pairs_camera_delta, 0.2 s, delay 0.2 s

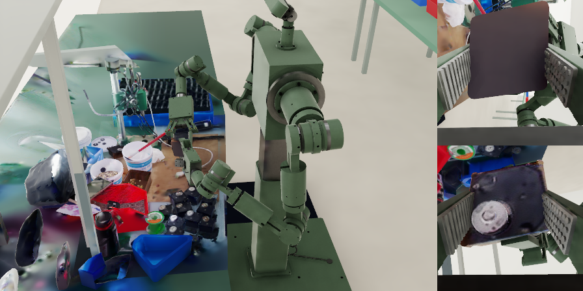R -140 7 1824, 5 90 -44, 99 -11 -12, 56. L -137 10 1817, -28 -40 87, 1 -91 -41, 57. Base. Head 0 55. Camera 1288, 0 -83 -56

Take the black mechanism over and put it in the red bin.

R: position x=+0 y=+0 z=+0 rotation rx=+0.0 ry=+0.0 rz=+0.0 grip=+28 | L: position x=+0 y=-3 z=-1 rotation rx=+0.3 ry=+0.0 rz=+0.0 grip=-7 | base forward=+0 left=+0 turn_left=+0.0
